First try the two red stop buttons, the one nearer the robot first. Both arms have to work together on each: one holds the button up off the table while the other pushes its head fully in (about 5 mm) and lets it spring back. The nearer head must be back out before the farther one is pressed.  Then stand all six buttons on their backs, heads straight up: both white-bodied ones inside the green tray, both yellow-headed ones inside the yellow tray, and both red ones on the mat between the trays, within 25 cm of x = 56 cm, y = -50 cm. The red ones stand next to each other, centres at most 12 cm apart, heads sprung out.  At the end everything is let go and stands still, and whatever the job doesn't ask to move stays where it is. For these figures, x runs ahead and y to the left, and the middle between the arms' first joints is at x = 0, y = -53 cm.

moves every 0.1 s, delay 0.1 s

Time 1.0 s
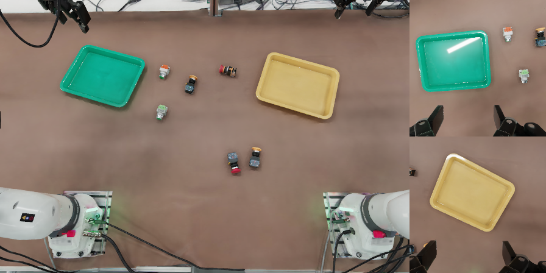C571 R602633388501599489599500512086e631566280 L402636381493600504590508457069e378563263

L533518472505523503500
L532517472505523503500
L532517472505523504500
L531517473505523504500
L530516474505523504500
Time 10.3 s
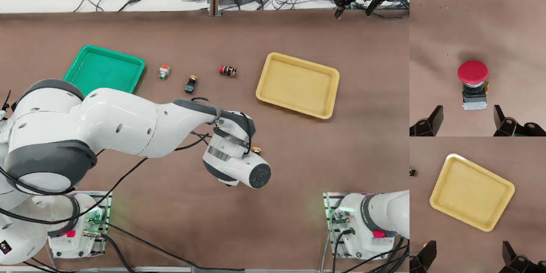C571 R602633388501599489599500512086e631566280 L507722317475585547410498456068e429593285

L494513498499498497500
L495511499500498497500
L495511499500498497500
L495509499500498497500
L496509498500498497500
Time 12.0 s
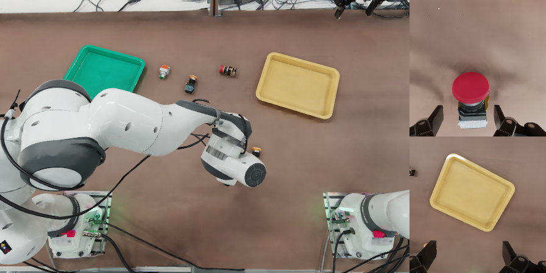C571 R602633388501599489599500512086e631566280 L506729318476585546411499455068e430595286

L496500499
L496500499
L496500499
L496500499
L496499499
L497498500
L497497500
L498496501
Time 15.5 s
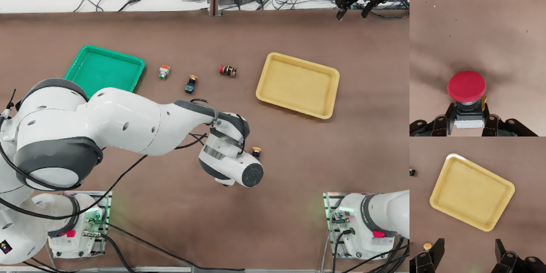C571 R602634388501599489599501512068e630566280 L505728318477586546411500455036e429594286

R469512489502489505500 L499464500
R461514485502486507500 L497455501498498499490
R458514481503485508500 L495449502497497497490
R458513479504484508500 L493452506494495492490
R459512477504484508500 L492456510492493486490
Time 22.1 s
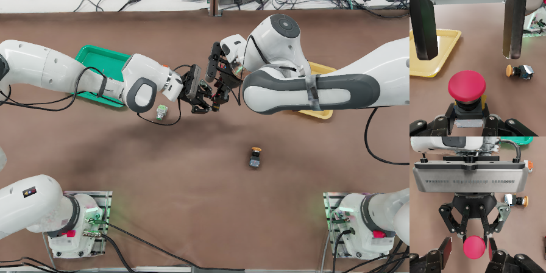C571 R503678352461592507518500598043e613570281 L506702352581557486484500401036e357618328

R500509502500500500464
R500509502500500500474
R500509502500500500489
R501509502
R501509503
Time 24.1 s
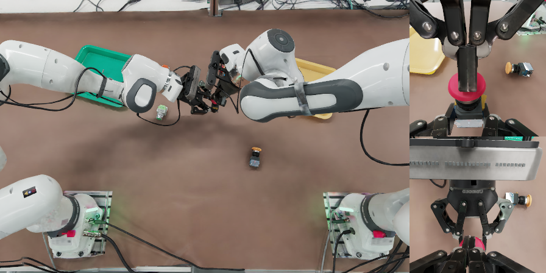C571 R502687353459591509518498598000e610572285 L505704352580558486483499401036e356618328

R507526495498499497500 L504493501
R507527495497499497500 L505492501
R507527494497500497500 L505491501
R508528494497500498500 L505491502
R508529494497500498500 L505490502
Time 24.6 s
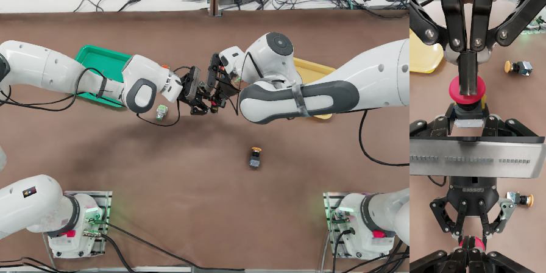C571 R502689353459591509517498598000e609573285 L505705351580558485483499402036e356619328

R509530493497500497500 L506489502
R510532492497500497500 L507488502
R510534492497500497500 L507487502
R511534492496500497500 L508486502
R500500500500500500500 L508484503
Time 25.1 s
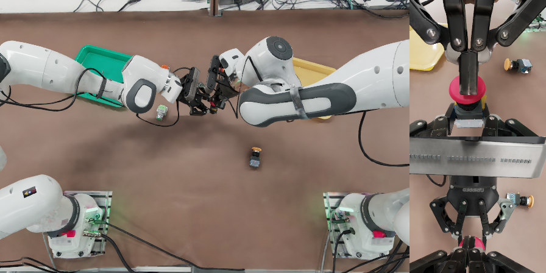C571 R501690352458590510518497598000e609573286 L504707351579559485482498402036e356619328

R500500500 L509483503502499498490
R501499500 L509483503502499498490
R502500499 L510483502501499498490
R502501498 L510483501
R503503498 L510483501
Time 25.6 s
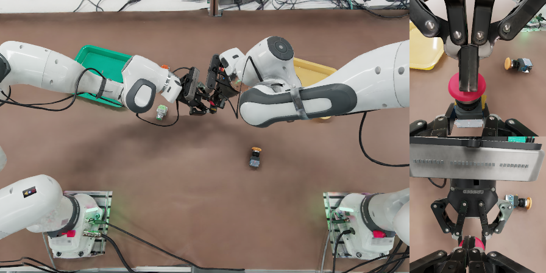C571 R501689353458590511518496598000e609573285 L504706352579559485483498402036e356619328

R503495498 L509484501
R503488498 L509484501
R503476497 L509484501
R503467497 L508487500
R504464497 L505491500
R505464497 L501498501
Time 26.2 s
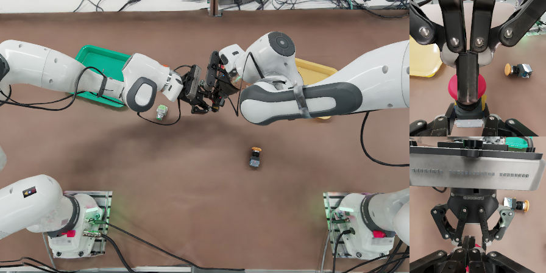C571 R500684353457590512517495598000e610572284 L506702351581557485482500402036e356618328

R506470497 L497504503
R506477497 L496506503
R506484496498502500500 L496506503
R505489497497502500500 L496506503
R505492496497502500500 L496506503
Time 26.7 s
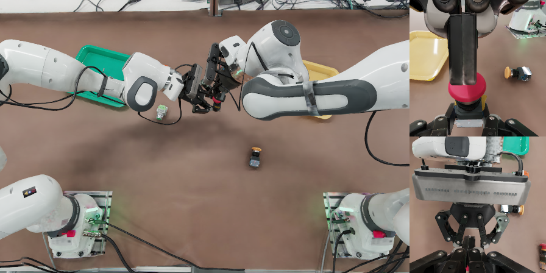C571 R500677353458590512516494599000e612570281 L507701351581557485482500402036e357618328

R505492497497502499500 L496506503
R505493496497502499500 L497506502
R505492496497502499500 L497504501
R505492497497502500500 L499503500
R505492497497502500500
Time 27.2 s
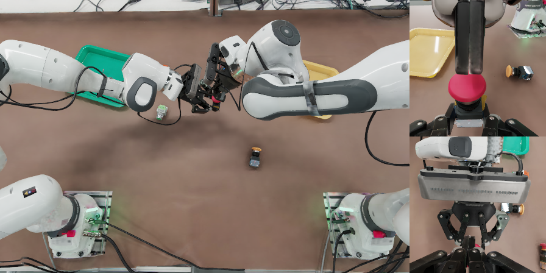C571 R500677353458590512516495599000e612570281 L506702352581557486483499401036e356618328

R505492497497502500500
R505492496497502500500
R504492496497502500500
R504492496498502500500
R503493496498502500500
R503493496498502500500
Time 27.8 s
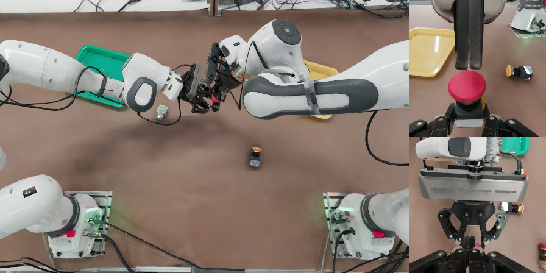C571 R500677353458590512516495599000e613570280 L506702352581557486483499401036e357618328

R503494496497502500500
R504494497498502500500
R504494497498502500500
R503493497498502500500
R503493497498502500500
R503493497498502500500
R503494497498502500500 L498500501
R504494497498502500500 L498500501
R503494497498502500500 L498500501
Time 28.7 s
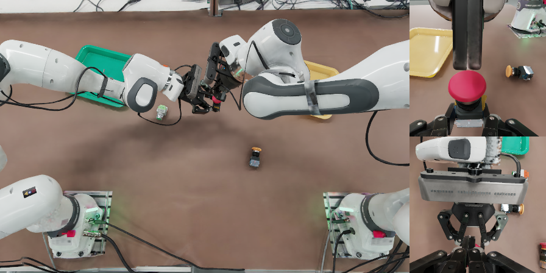C571 R501676353458590512516495599000e613569280 L507702352581557486483499401036e357618328

R503495497498502500500 L498500501
R503496497498502500500 L498500501
R503496497498502500500
R503496497498502500500
R502496498
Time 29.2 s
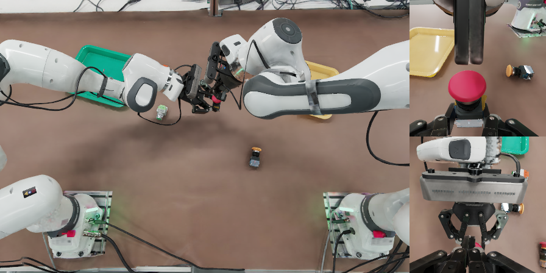C571 R501676353458590511516495599000e613569280 L506702352581557486484499401036e357618328

R502497498
R502498498
R502498498498501500540 L500502498
R501498498498501500540 L500504498
R501498498499501500540 L500506498
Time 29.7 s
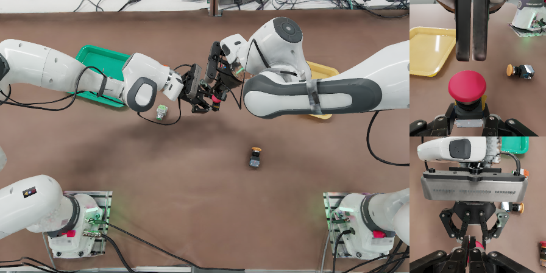C571 R501676353458590511517496599014e613569280 L506703352580558486484499401036e357618328

R501497499499501500540 L501507498
R501497499499501500540 L501508498
R501497499499501500530 L502509499
R501497499499501500517 L503509499
R501498499499501500505 L504509500
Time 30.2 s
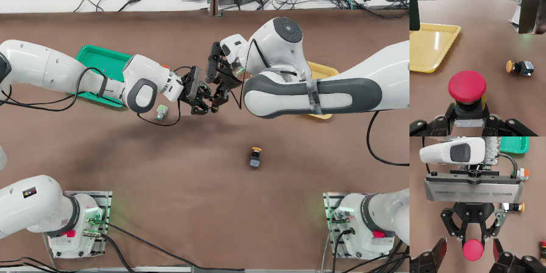C571 R501676353458590511517496599066e613569280 L505705352580559486484499401036e357618328

R502501504499502499500 L505509500
R504505510498502498500 L505510500
R507511520497503496500 L506510500501500497490
R509517530497503494500 L507510500500500497490
R510524540497503493500 L507510500500501496490
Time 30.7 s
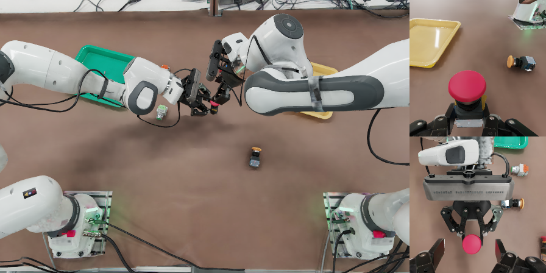C571 R504676355461592509520499598068e613570281 L504709352579560487484499401036e358619329

R508530546497504492500 L508509500500501496490
R507535548496504491500 L508509500500501496490
R505536549496504491500 L509510501500501495490
R505536549496504491500 L510510500500501495490
R505536550497504491500 L511511500500501495490
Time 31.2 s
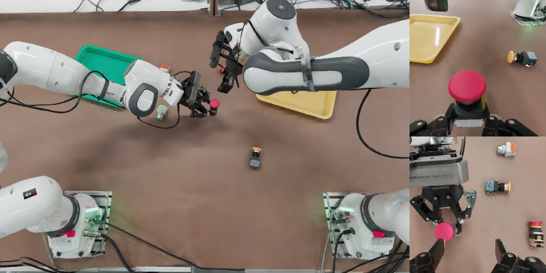C571 R510684369471596506525502597068e610575290 L503712352578561487484499401036e359619329

R505535549497504491500 L512511500499501495490
R505535549498504490500 L512511500499501494490
R505534547498503490500 L512511501499501494490
R504533545498503491500 L512512501499501494490
R503532541499503491500 L512512500500501494490
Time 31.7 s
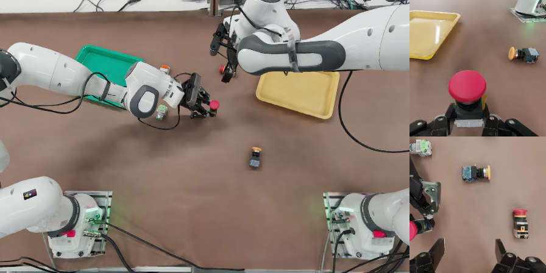C571 R516692383481598501531505595068e605583300 L503715352578562487485499401036e360620329

R502531539500503492500 L512512500500501494490
R502529536500502492500 L512512499500502494490
R501528533500502492500 L512513499500502494490
R502526531500502492500 L512512500500502494490
R501525530501502492500 L512512500499501494490
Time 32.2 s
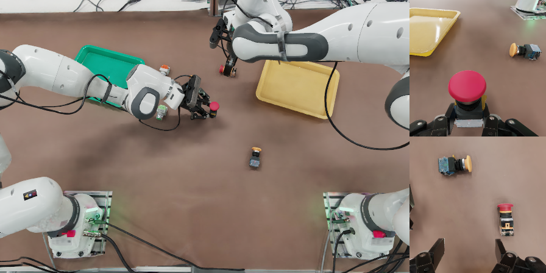C571 R519698393488599498535506593068e602592308 L503718352578562487484499401036e361623330

R501525528501501493500 L512511500499501494490
R501525527502501493500 L512510499500501494490
R501524525502501494500 L512508499500501494490
R501524523502501494500 L512506498500501494490
R501524522502500494500 L512505498500502495490
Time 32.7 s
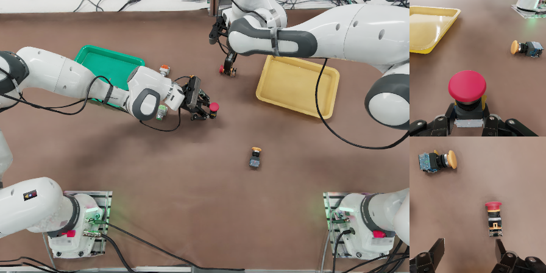C571 R520702399492600497538506592068e599599312 L503720352578561488485499401036e361625331

R501524521502500493500 L512504499500502495490
R501525520502500494500 L511504499500502495490
R501526520502500494500 L511504499500502495490
R501527519502500494500 L511504498500502495490
R501527518502500494500 L510505498499502495490
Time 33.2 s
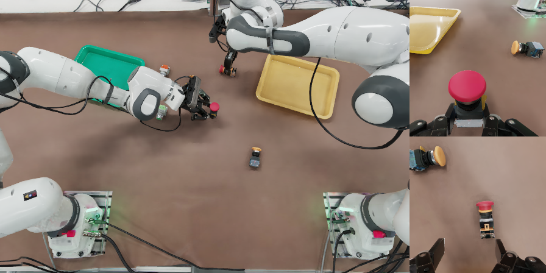C571 R522706403495600496539506592068e597605315 L504720352578561488485500401036e361625331

R500524515503500495500 L510505498499502495490
R499523512503500495500 L510505498499502495490
R499522510503500495500 L510505497499502495490
R499522509503499495500 L510505497499502495490
R499520509503499496500 L510504496499501495490
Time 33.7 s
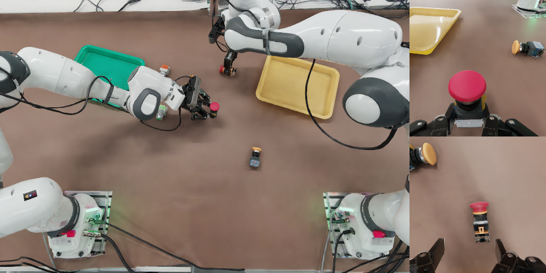C571 R522710406497600495540506591068e596610317 L504721353579561488485500401036e361625331

R500521508503499496500 L510504495499501496490
R500522508503499496500 L509503495499501496490
R500520508503499496500 L509503496499501496490
R499518508504499496500 L508503496499501496490
R499516508504499496500 L508503496499501496490
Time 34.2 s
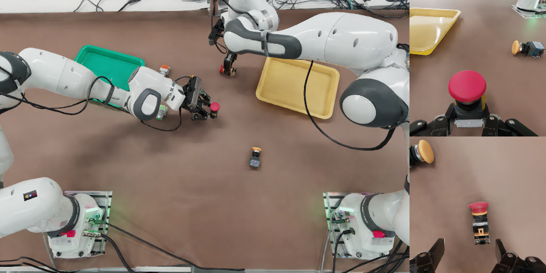C571 R522712406497600495540506591068e595612317 L504721353579560488484500401036e361626331

R499515508504499497500 L508503496499501496490
R499514508504499497500 L508503496499501496490
R499514508504499497500 L508503496498501496490
R499514508504499497500 L508503496498501496490
R499514508504499497500 L507502497498500497490
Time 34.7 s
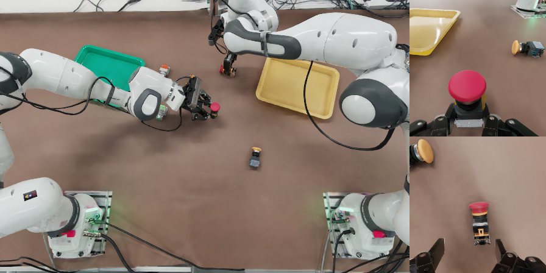C571 R522713406497600495540506591068e595612317 L505721352579559487484500401036e361627331

R499514508504499497500 L506500497499500497490
R498513507503499497500 L505499497
R498511506 L504498498
R498506505 L504498498
R499502504 L504498498
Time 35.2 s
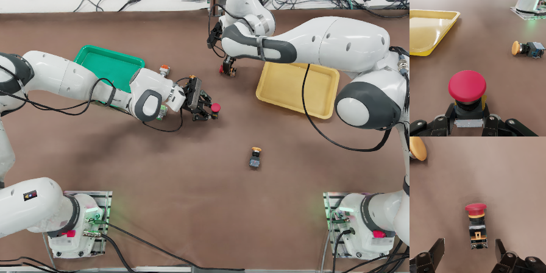C571 R522716407500600497540503592068e593614318 L505722352580559487484500401036e361629332

R500499503 L504498497
R501499502 L504498497
R501499501 L504498497
L504498498
L503498498
L503498498
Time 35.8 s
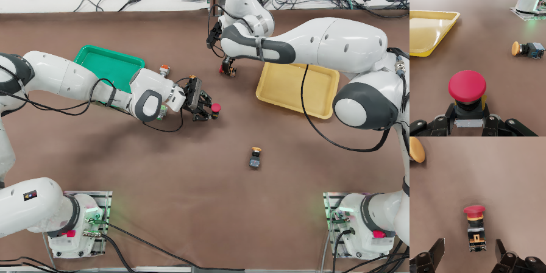C571 R521716408500600498540502592068e593615318 L506722352580558487484500401036e361630332

L502499499
L502499499
L502499499
L502499499
L502499499
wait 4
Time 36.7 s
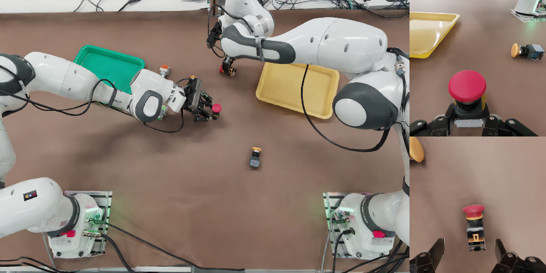C571 R522716408500600498540502592068e593615318 L507722351581557487484500401036e361631332

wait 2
R501503502501496501500 L499502500
R501506503501493501500 L499504500
R501511504501491501500 L499508500
R500514504501490501500 L499512500
R499517505501492502500 L498515500
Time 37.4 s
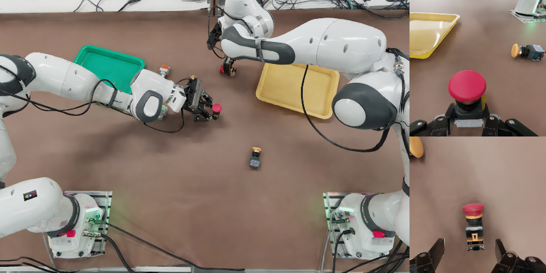C571 R523718408502600498535501594068e593616318 L507722352581557487484500401036e361632332

R498518505501493502500 L498518500
R498517505501495503500 L499517500
R498516504501496503500 L499515501
R498511504501496503500 L500512501
R498509504501497503500 L500510501
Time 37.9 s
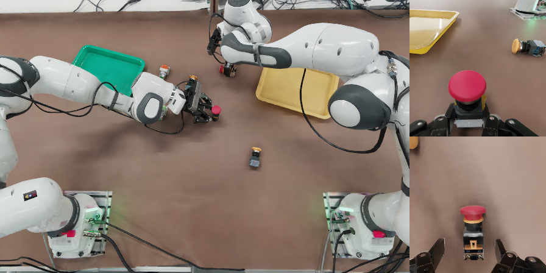C571 R523724408502600498533501595068e592619319 L506726351581556486484500401036e361635333

R498508504501497502500 L500508501
R499509504501497502500 L499508501
R499507504501497502500 L499507500
R498508504501497503500 L499507500
R498509504501497503500 L499506500
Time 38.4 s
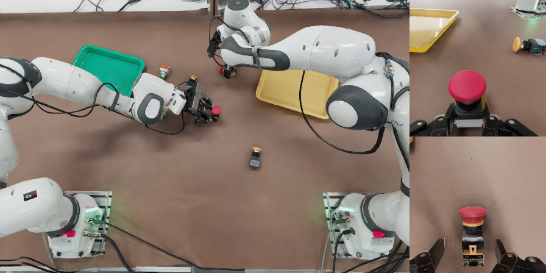C571 R523727408502600499532501595068e592621319 L507727352582556486484500401036e361636333

R498507504501497503500 L499506500
R499504504500497502500 L499506500
R499502504500497502500 L498506501
R499500504500497502500 L498505501
R499500503500497502500 L499503501
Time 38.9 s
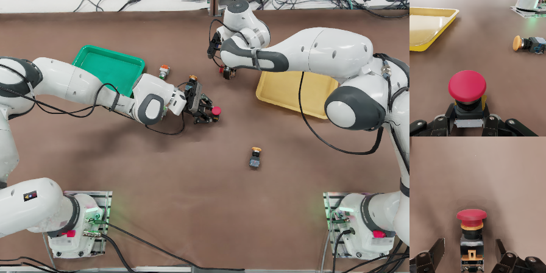C571 R522729409502600499532500595068e592622320 L507728351581557487484500401036e361636333

R500500502500497502500
R500500502500497502500
R500500502500497502500
R500500502500497502500
R500500502500497502500
R500500502500497502500
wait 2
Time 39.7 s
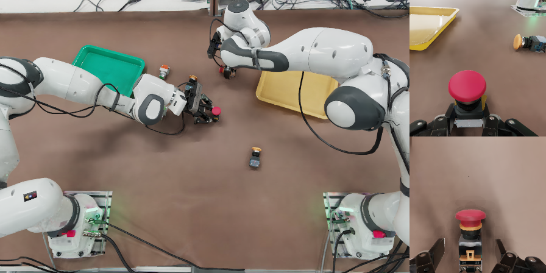C571 R523729409501600499531500595068e592622320 L507729352581557487484500401036e362636333

R498500499
R498501497
R498501496
R499501496
R500501497499500500460 L499500500500500501532
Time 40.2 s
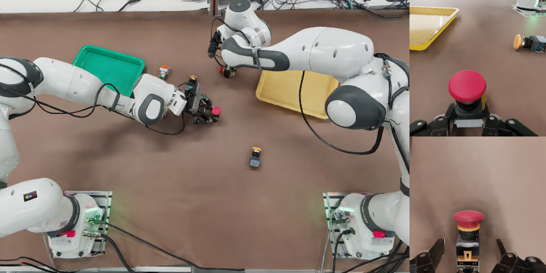C571 R522729410500600500529500596068e592622320 L507729352581557487484500401036e362636333

R500501497499500500460 L499500500500500501532
R500501498499500500460 L499500500500500501532
R500500498500500500460 L499500500500500501525
R500500498500501500464 L499500500500500501512
R501500498500501500472
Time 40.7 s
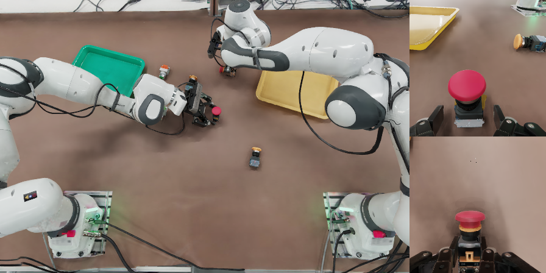C571 R522729410500600500529500596028e592622320 L507729352581557487484500401068e362636333

R501500498500501500472
R501500498500501500472
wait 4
R501498498 L496493500
R501495498 L494487500
R501490498 L490476500
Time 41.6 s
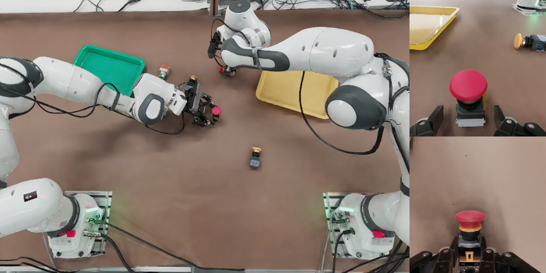C571 R522729409500600500529500596028e593622320 L507729352581557487484501401068e362635333

R501486498 L486466498
R501480498 L480456496
R501475498 L474452494497502500500
R502471497 L470450493497502500500
R503470496 L469450493497501500500
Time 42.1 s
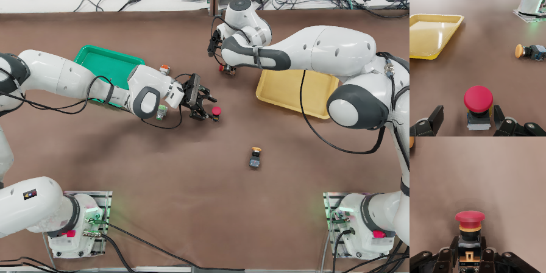C571 R522726410499600501529499596028e593620319 L504717355581558488484502401068e358628331

R504469494 L469450492
R505469494497500499490 L471451492
R505468493497499499490 L472454492
R506467493497499499490 L473458493
R509466492497496499490 L476465493
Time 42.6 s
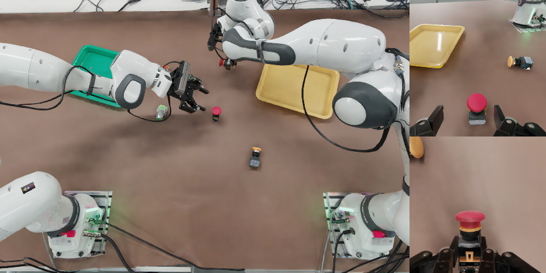C571 R522717411499600501529499596028e594615318 L495700356580558488484501401068e347618325

R511465491498493499490 L479471494
R518473489498486499490 L485479494
R525481487498480499490 L490485494
R530489486498475498490 L493488495
R532494486499473499490 L495489495
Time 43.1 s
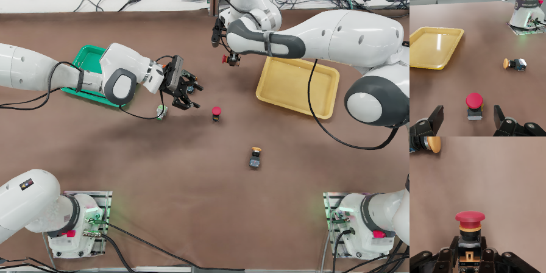C571 R525710409498600500516500599028e597609317 L491695355580559487484501401068e342614322

R530499488500475499490 L495489496
R528502488500477499490 L495489497
R521506491501483498490 L495489497
R515509493501488498490 L495489498
R510510495501492498490 L495489498
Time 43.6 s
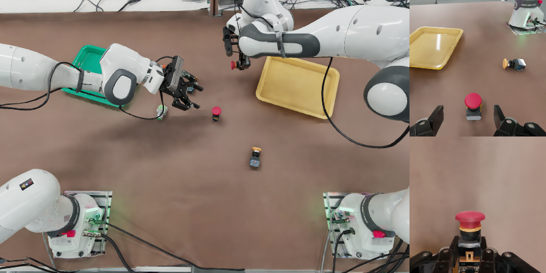C571 R534714406498600499488501599028e603603317 L491695355580559487484501401068e342614322

R507511497501494499490 L495489498
R505510499500495499490 L495489498
R505510502500496499490 L495489498
R504510504501497499490 L495490498
R502512505 L495493498
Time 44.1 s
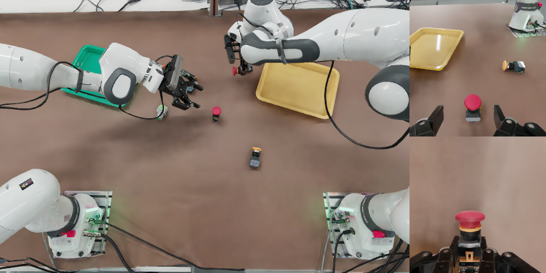C571 R536719404499600499484501599028e604603317 L491693355580558487485499401068e341614321

R501514506 L496497499
R501515506 L498500499
R501515507
R501514507
R501510507 L502500501
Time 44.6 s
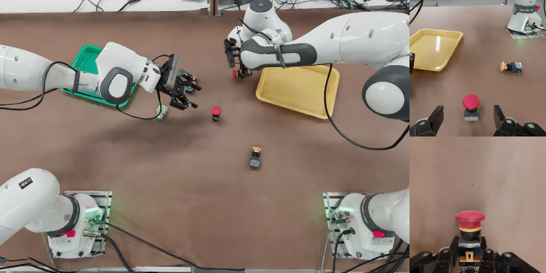C571 R536725403498600499483501599028e603604318 L489692354581558486484499401068e339613320

R501508508 L502500502
R502507508 L502500502
R502508509 L502500502
R502506509 L502500502
R502507509 L502500502
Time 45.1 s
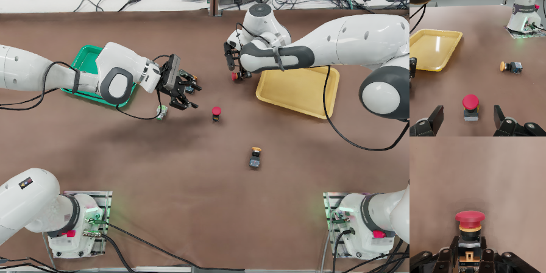C571 R536728403498600499483501599028e603606319 L489692354581558486484499401068e339613320

R501507509 L502500502
R501505509 L502500502
R501504509 L502500502
R501504509 L502500502
R501504509 L502500502
R501504509 L502500502
R501504509 L502500502
R501504509 L502500502
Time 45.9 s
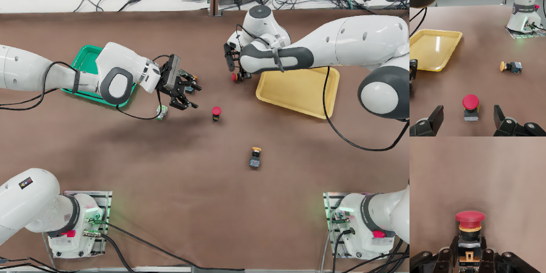C571 R536729403498600499483501599028e603607319 L489692354581558486484499401068e340613320

R501504508 L502500502
R501504508 L501500502
R500500500 L500500500
L500500500
hold
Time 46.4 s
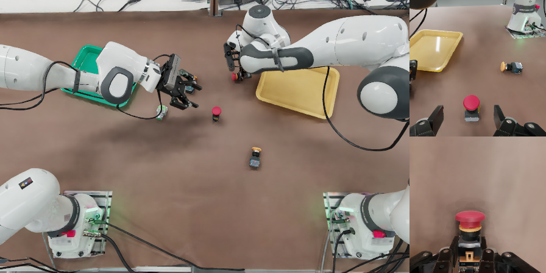C571 R536729403499600500482500598028e603607319 L490692354581557486484499401068e340613320

hold
R500500500500500500528
R500500500500500500528
R500500500500500500528
R500500500500500500520
R500498500500501500507
